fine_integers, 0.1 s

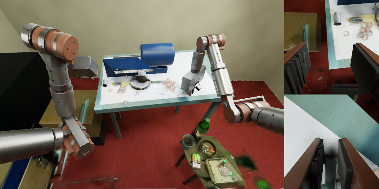R 659 -273 16, -8 -8 -99, -69 72 0, 13. L 596 242 195, 50 1 -86, 1 -100 -1, 41. Base. Head 0 49. Camera 152 -2 589, 65 0 -76, 0 -100 0
65891,-27307,1618,11312,-28162,715,1328,59603,24249,19486,-30263,-55,-8171,4138,0,0,0,-1,8482

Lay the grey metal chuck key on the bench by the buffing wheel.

65579,-27300,2858,11277,-28065,703,0,59603,24250,19484,-30239,-70,-8193,4016,0,0,-3,-1,8463
